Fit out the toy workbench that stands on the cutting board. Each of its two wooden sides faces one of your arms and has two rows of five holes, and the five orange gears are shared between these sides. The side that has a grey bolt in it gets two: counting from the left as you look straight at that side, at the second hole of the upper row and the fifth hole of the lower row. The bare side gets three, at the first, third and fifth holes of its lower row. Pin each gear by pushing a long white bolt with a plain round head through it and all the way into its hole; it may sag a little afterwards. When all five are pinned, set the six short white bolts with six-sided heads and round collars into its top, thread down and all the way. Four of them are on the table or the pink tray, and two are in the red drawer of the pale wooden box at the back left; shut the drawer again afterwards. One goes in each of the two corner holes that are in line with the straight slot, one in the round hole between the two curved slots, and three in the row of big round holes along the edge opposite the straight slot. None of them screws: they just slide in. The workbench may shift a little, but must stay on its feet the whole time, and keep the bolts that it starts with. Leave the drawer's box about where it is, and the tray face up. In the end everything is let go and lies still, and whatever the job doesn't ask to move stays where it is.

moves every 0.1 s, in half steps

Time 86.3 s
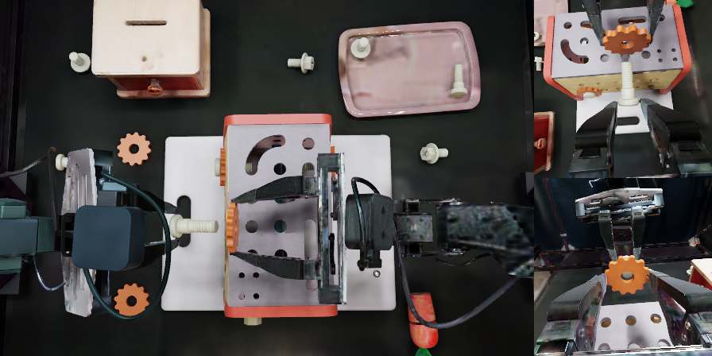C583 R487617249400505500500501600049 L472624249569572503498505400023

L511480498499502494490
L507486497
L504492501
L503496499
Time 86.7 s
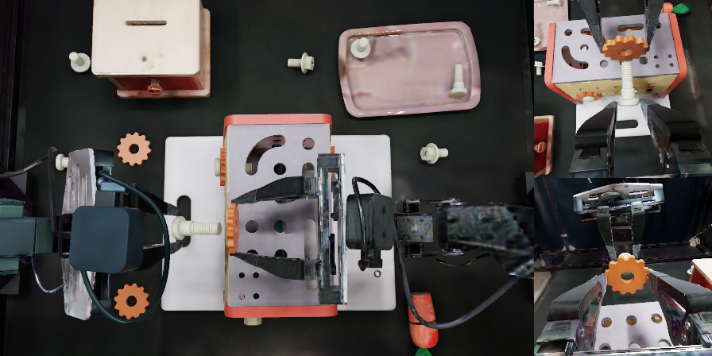C583 R487617249400505500500501600049 L473622248570571502498505400023

hold
hold
hold
hold
L504498501500498500490
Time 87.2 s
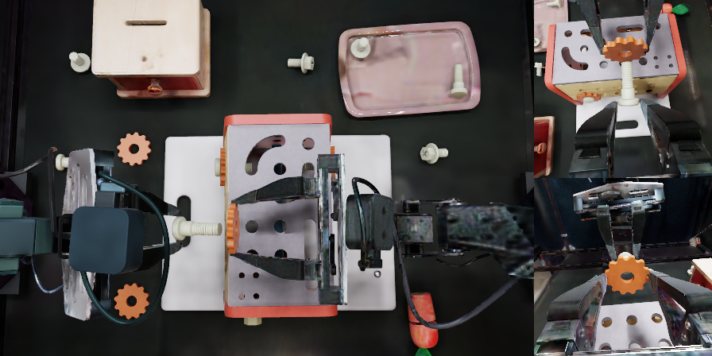C583 R487618249400505500500501600049 L473621248570571502498505400023

L509498501498496499490
L512500500
L513498499
L513498499
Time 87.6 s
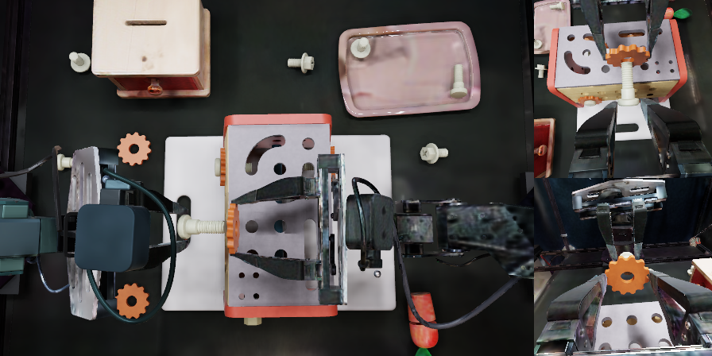C583 R487618249400505500500501600049 L475621249571570502499505400023

L511500498
L508502498499498502490
L508504498
L508504498
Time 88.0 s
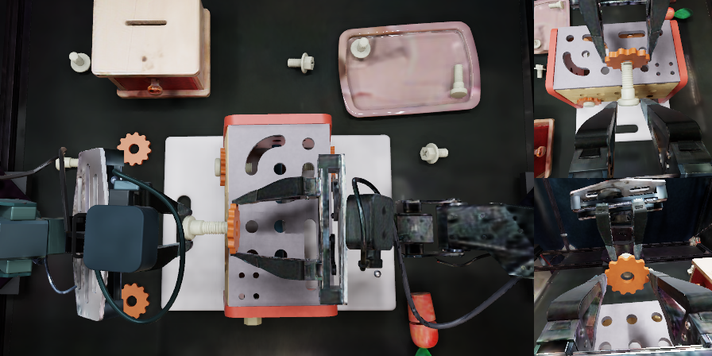C583 R487618249400505500500501600049 L476621248570571503499504400023

L510502499499498502490
L510502499
L507504500
L504504501
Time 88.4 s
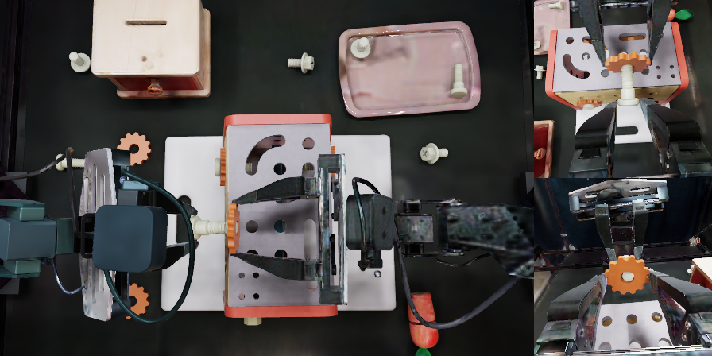C583 R487618249400505500500501600049 L478621248570571503500504400023

hold
hold
hold
hold
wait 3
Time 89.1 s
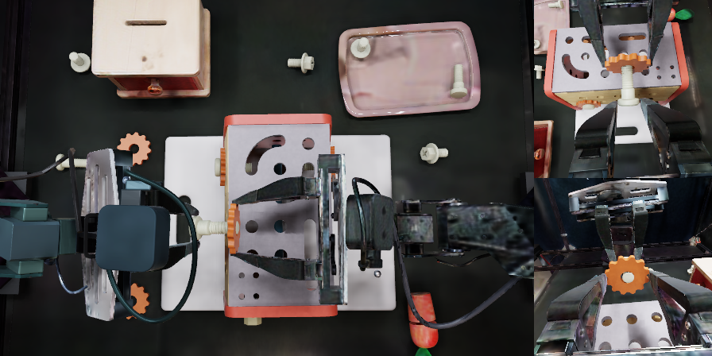C583 R487618249400505500500501600049 L478622248570572503500504400023

hold
L503498499501500506490
L506496499502500508490
L514490500504500517490
L519490500502500523490
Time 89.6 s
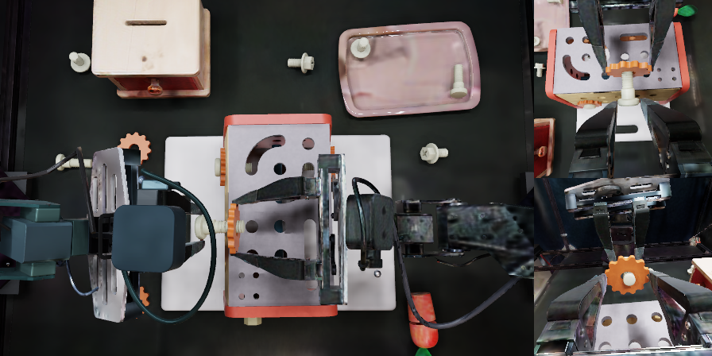C583 R487618249400505500500501600049 L480620248565576504501504400023

L516492501502502518490
L513494502501502513490
L513494502501502510490
L514494500501500510490
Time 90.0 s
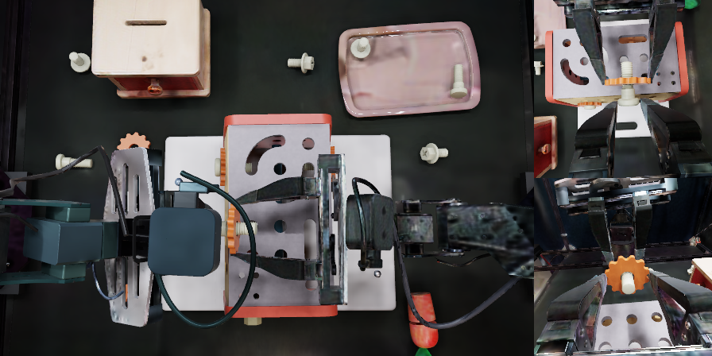C583 R487618249400505500500501600049 L482620248559581503499505400023

L513494502501500510490
L508494503501500506490
L509496501
L511496502
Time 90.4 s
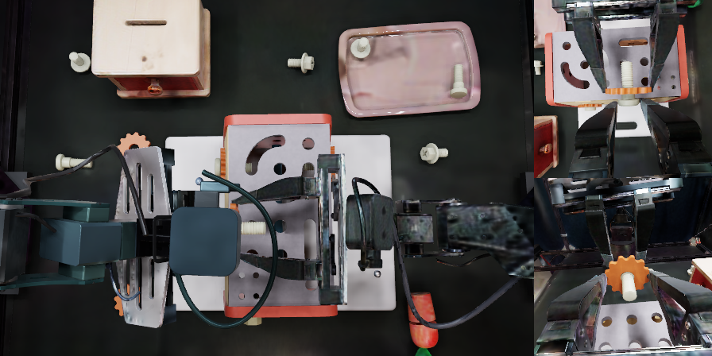C583 R487618249400505500500501600049 L485619248556583504500505400023

R500500500500500500514 L507498500
R500502500501500498513 L501498503
R500500500500500500511
L499496502
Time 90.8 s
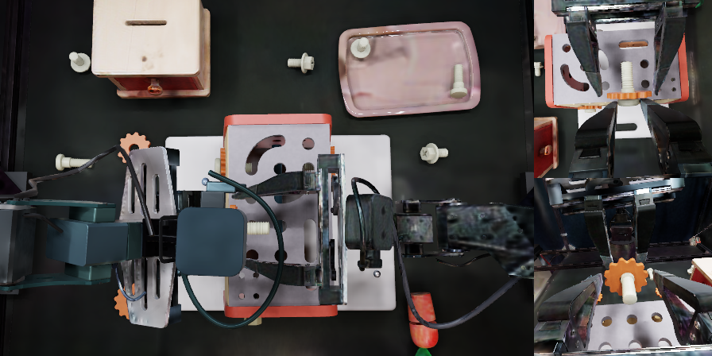C583 R487618249400505500500501600060 L486619248556583504500505400023

L499496502
L499496502
hold
hold
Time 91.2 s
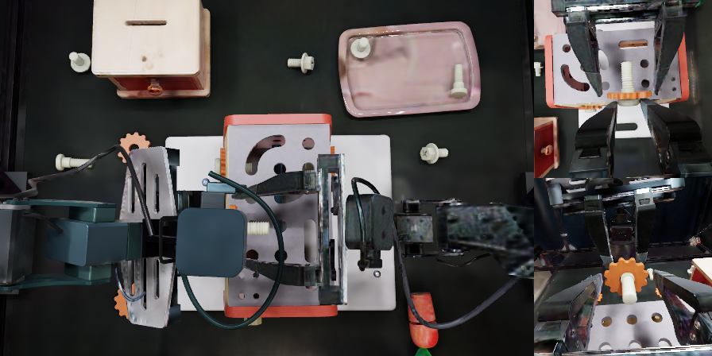C583 R487618249400505500500501600060 L486619248556583504499505400023

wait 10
R513500502
R528498501
R551494502498502496500 L493502500
R567492503497502491500 L483504501
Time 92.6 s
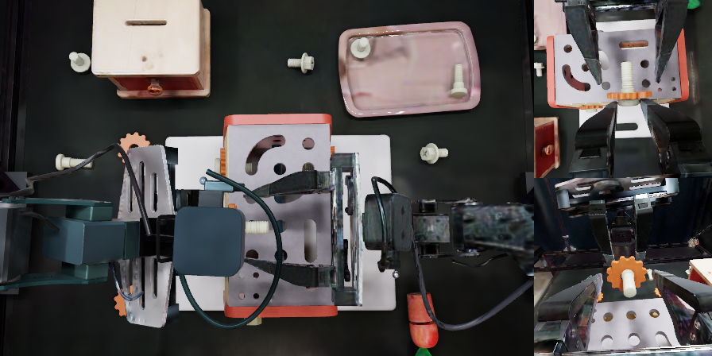C583 R490616249400504500500501600060 L486618248556583504499505400023

R559484512490504482500 L457520503499500502490
R543482518485506471500 L435538505
R526492519489506476500 L447536504
R519492526490508479500 L450546503498502506490
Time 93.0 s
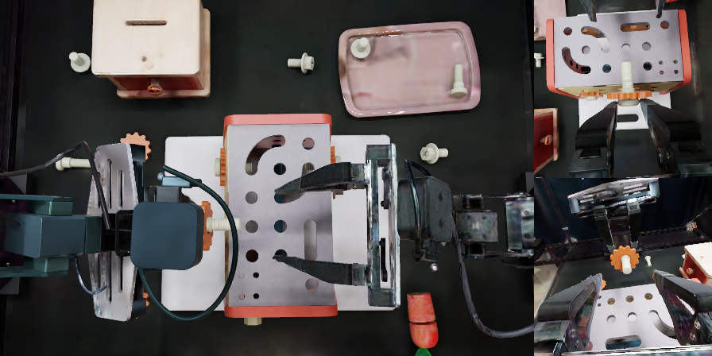C583 R499612250401517501502508600060 L477621249557582504499505400023

R514488530488510478500 L445562505498502506490
R513484535488512475500 L438572507498500506490
R514488538488516475500 L448582507498500506490
R516494541489518476500 L460590507496500507490
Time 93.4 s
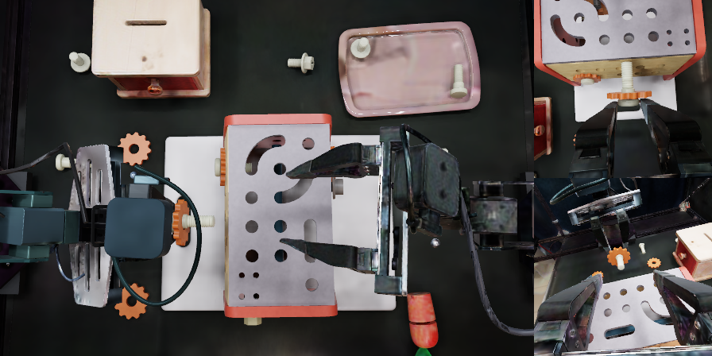C583 R501610255405531505510515598060 L469631250556583502499504400023

R519498541489518476500 L466594509496500507490
R523504546488522475483 L469596511498498506490
R525510545486524474483 L473600509497498508490
R522510540491520477489 L478588505497498508490
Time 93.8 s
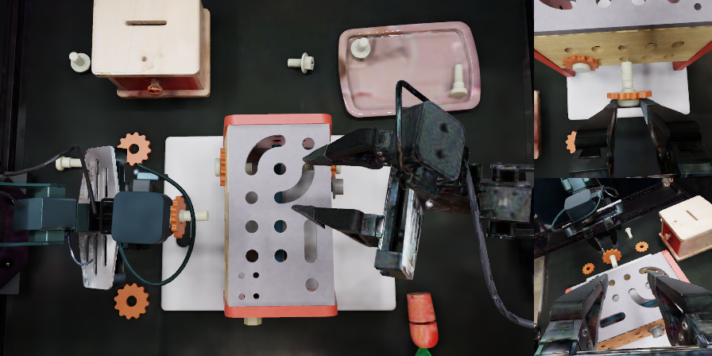C583 R505610261411545512524521595045 L466644253556583502499503400023

R527516546491524477500 L491570503497498508490
R536522552488528475500 L500556500498498506490
R544530557487534472500 L507542497498500506490
R547536559485536471500 L508530495498500506490
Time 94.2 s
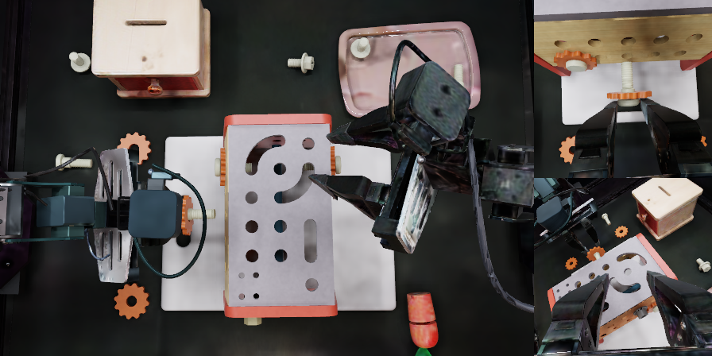C583 R512615268422559522542524587044 L468650253555583502500502400023

R551542557487536472500 L501522496498500506490
R554548557489536474500 L499516497
R558552554490538475500 L498514496
R560558551490536475500 L498512496
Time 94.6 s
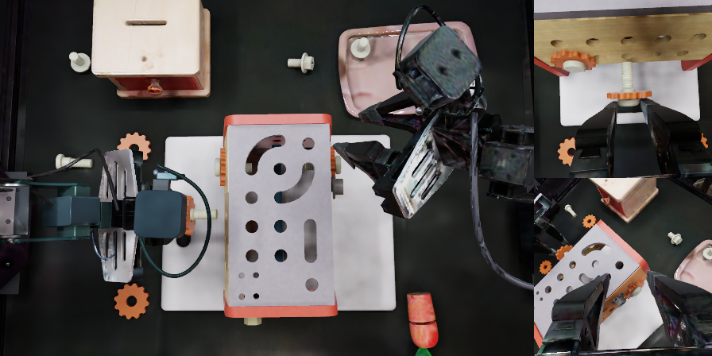C583 R520621276436570532563524574044 L468651253555584502500502400023

R544548536494526480500 L498512496
R548556533495526478500 L498512496
R558566535493528474500 L499508497
R551558531494524480500 L498506496
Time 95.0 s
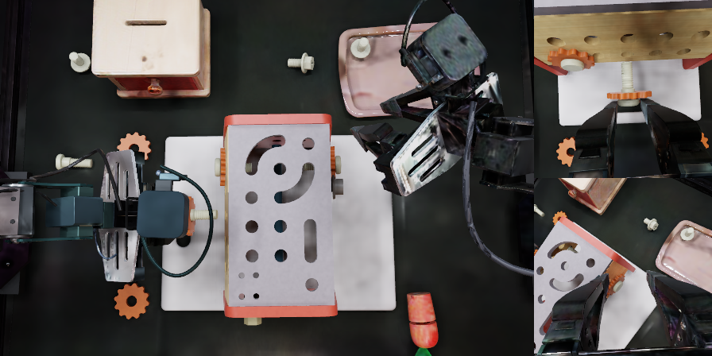C583 R528628282449577537576520562044 L468652253554584502500502400023

R556560532495528478500 L499504497
R563568531496530476500
R556560527497524479500
R562560529498526477500
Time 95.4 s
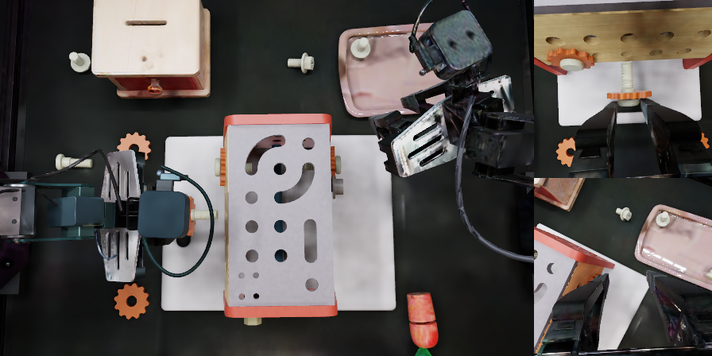C583 R535635286462582542586515549044 L468652253553585502500502400023

R570566529497530475500
R563560524498526477500
R566558526498528477500
R574560526499530476500
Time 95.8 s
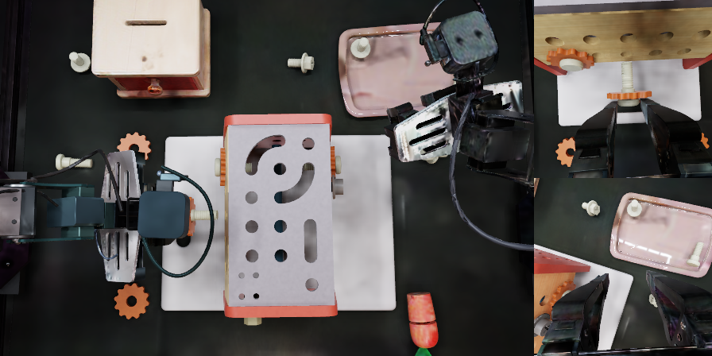C583 R544643289477586545594507534044 L468652253553585502500502400023

R569556523501526477500
R571554522502526475500
R578554522503530473500
R571548520501526477500
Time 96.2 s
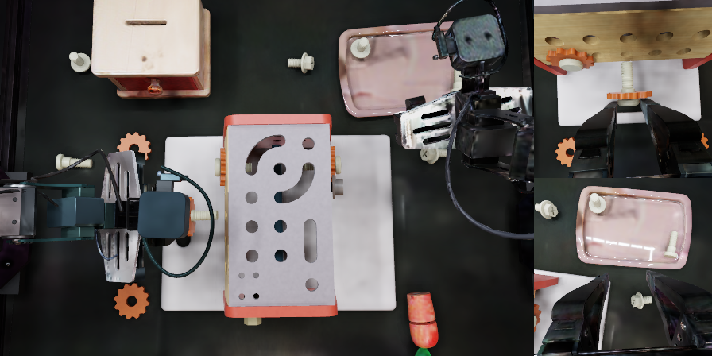C583 R554650293494587548598497519044 L468652253553585502500502400023

R573546519504526476500
R572542518504526476500
R573540516504526476500
R564536515504520479500
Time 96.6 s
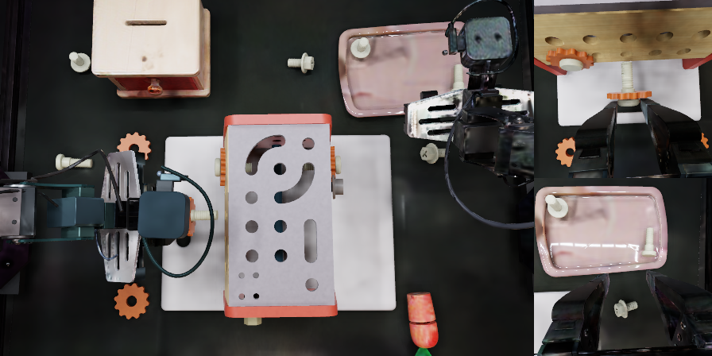C583 R563656295509586550599488504044 L468652253553585502500502400023

R555534514505516482500
R547530512503512485500
R544526509502510487500
R538524508502508487500
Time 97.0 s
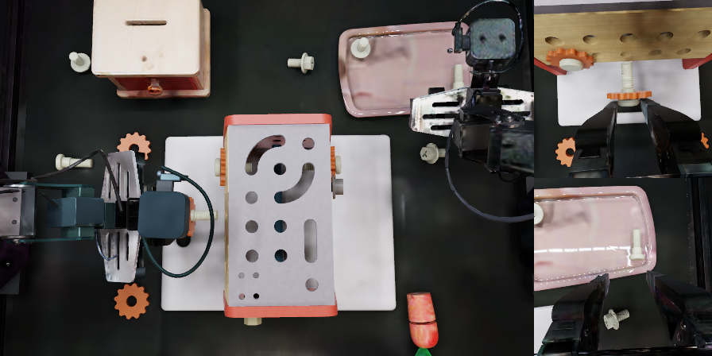C583 R567659297515585550599483499044 L468652253553585502500502400023

R534518506500508488500
R530520505502506489500
R530522505501506491500
R529524507501504491500
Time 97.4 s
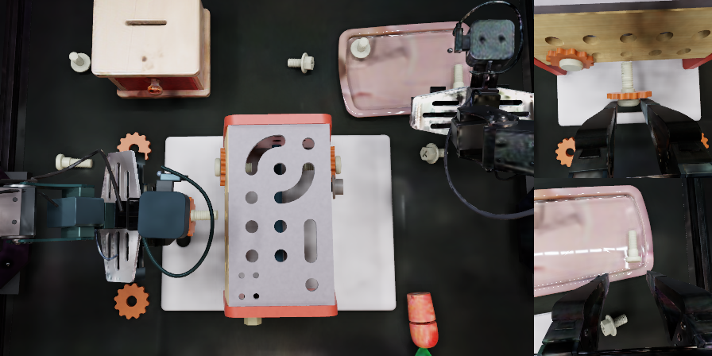C583 R569661298518584551598481496044 L468652253553585502500502400023

R530520505499504490500
R527516503500504493500
R523512501500502493500
R523510501500502493500
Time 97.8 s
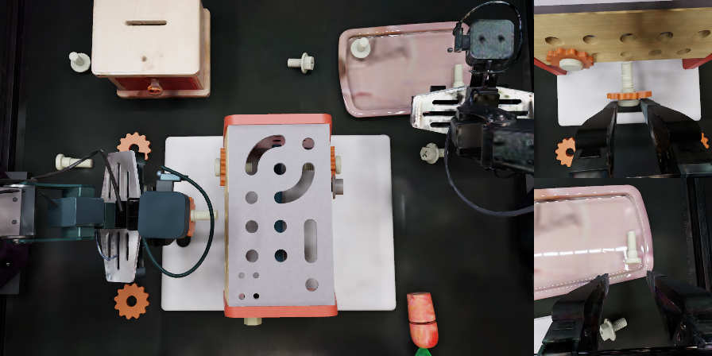C583 R569662298519584551598481495044 L468652253553585502500502400023

R523510501500502493500
R523510501500504493500
R516508501499502494500
R512504500
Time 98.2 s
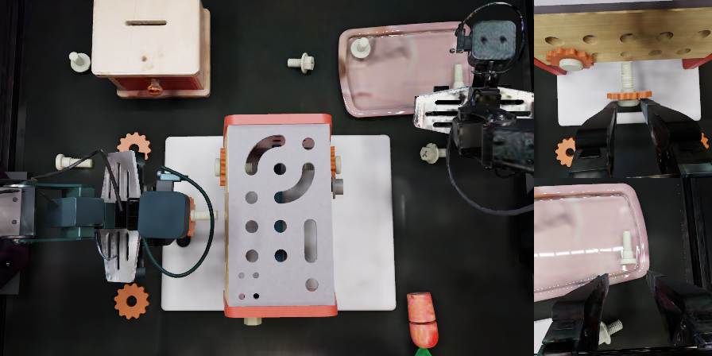C583 R572663299521584550598479494044 L468652253553585502500502400023

R506502499
hold
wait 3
L504498501502502501490
L512500500503504502490
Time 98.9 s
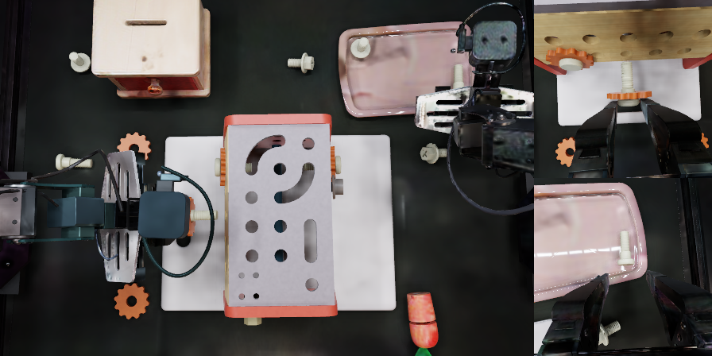C583 R572663298522584550597478494044 L468653253553585502500502400023

L512500500
L514498500
L517496499
L514494500
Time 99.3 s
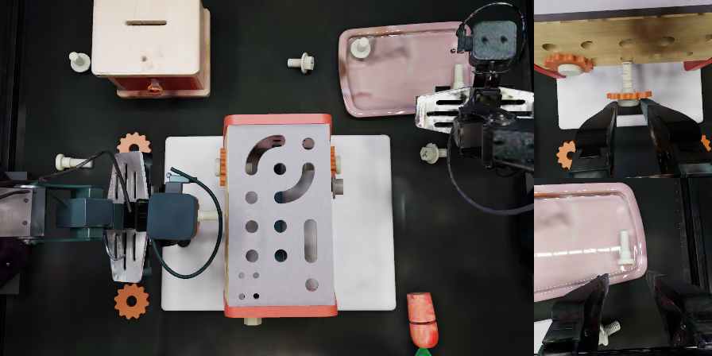C583 R572663298522584550597478494044 L470653253552585502499503400023

L510494499
L504496501
L504496501
L504496501
L504496501
L504496501
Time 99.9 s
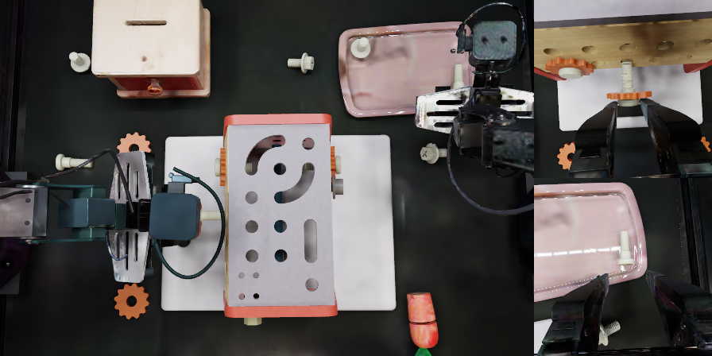C583 R572663298522584550597478494044 L470653253552585502499503400023

L503498499
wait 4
L502500501
L504500501
L507502500
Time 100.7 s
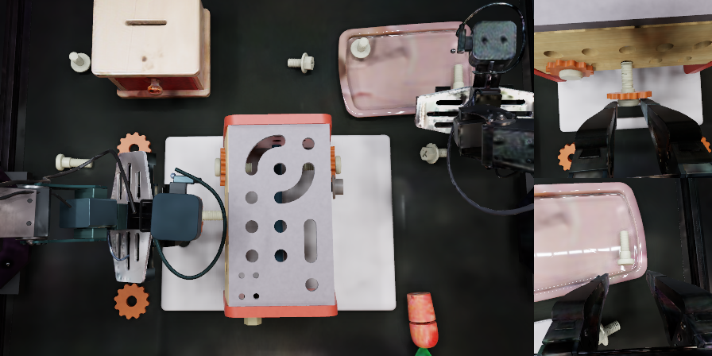C583 R572663298522584550597478494044 L471653253552585502499503400023

L507502500
L507500500
L507500500
L506500499
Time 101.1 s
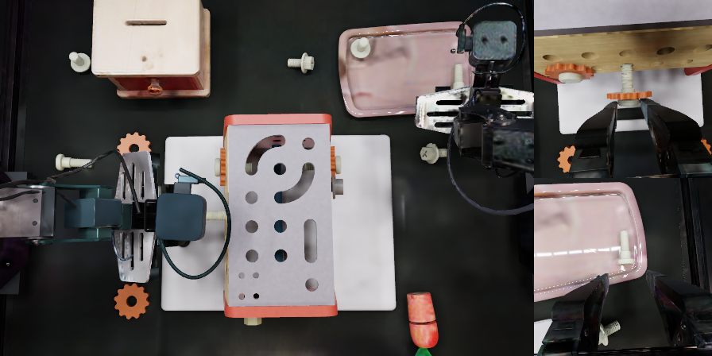C583 R572663298522584550597478494044 L472653253552585502498503400023

L504500501
hold
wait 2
R503504502 L498500499498500506490
R504506505 L497500498497498512490
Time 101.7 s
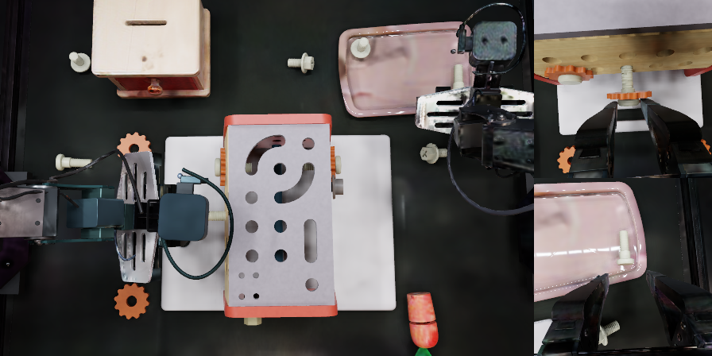C583 R572664298522584550597478495044 L472653253551586502499503400023

R507516512 L501496498498498518490
R509526515498502499500 L507494500499498523490
R509530515 L516496498499500521490
R507526514 L520496499499500516490
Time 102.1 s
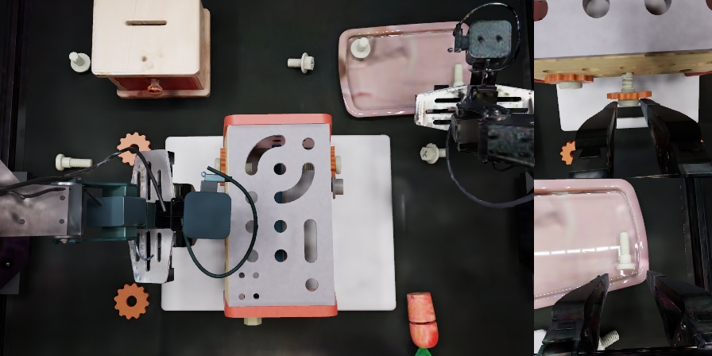C583 R574668300522584549597477495044 L474652253541591501499502400023

R505522510 L522496500500500512490
R505514508 L514498500500500507490
R506510506 L513498499
R504508505 L513498499
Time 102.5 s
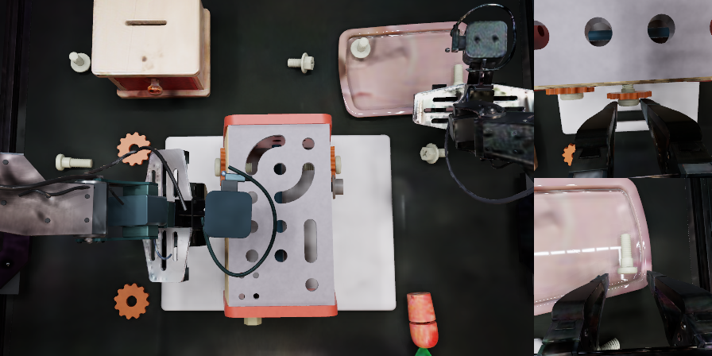C583 R574670301522584549597477495044 L477652253537593501499502400023

R504510505 L516498498
R504508505 L513498499
R504506505 L511498498
R504506505 L508498498
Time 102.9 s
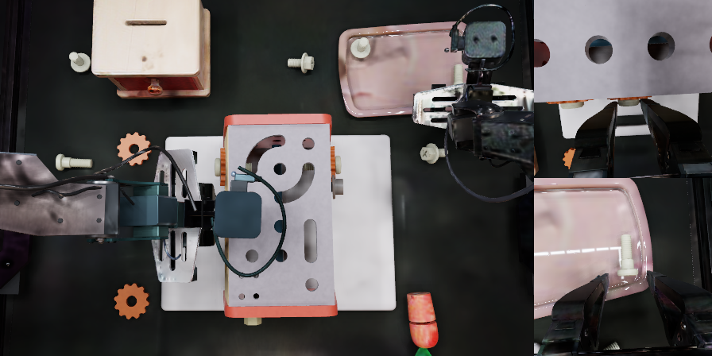C583 R574671302522584549597477495044 L479652253537593501499502400023

R502504504 L506498499
R502502504
hold
hold
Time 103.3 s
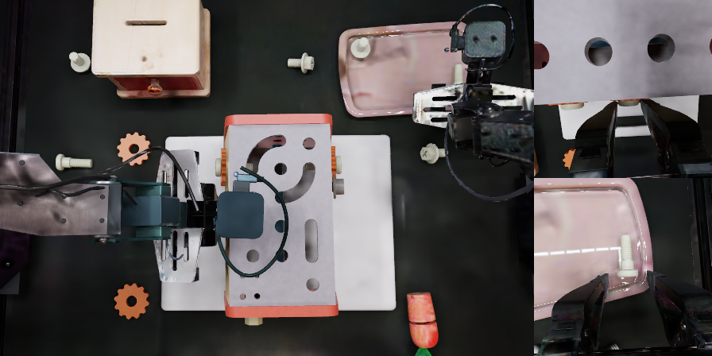C583 R574672302522584549597477495044 L480652253537593501499502400023

R502502501502502501460
R502502501500500500460
R500500500500500500471
R502500501500500500478
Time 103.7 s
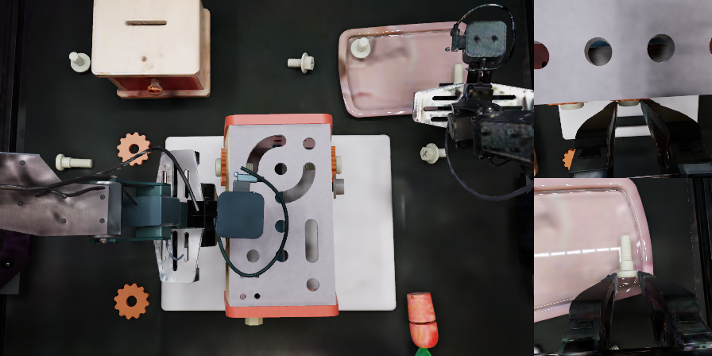C583 R574672302522584549597478494023 L480652253537593501499501400023

R502500501500500500478
R500500500500500500478
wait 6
L502498501500500500514
L499498502499500502511
L499498502500500500509
hold
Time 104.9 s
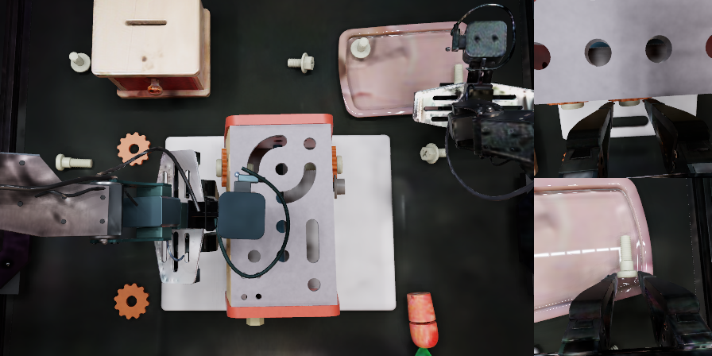C583 R575672302522584549597477494023 L480652252537593501499501400033

hold
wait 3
L491494499
L484486499
L467484485498500506500
